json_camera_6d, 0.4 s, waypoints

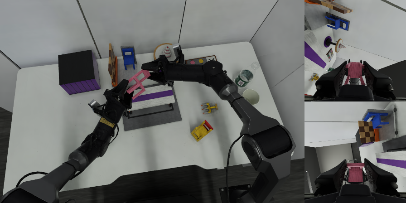R -16 -107 700, -93 -9 35, 27 47 84, 49. L -87 -49 690, 40 -85 34, -27 -47 -84, 45. Camera 860, 0 -37 -93
{"right": {"position": [-0.016, -0.107, 0.700], "rotation": [0.235, -0.880, 0.413, 0.271, 0.467, 0.842], "gripper": 0.049}, "left": {"position": [-0.087, -0.049, 0.690], "rotation": [-0.876, -0.246, 0.415, -0.267, -0.468, -0.842], "gripper": 0.045}}

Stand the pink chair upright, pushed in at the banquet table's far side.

{"right": {"position": [-0.016, -0.107, 0.700], "rotation": [0.235, -0.880, 0.413, 0.271, 0.467, 0.842], "gripper": 0.039}, "left": {"position": [-0.087, -0.050, 0.690], "rotation": [-0.876, -0.248, 0.413, -0.266, -0.467, -0.843], "gripper": 0.039}}
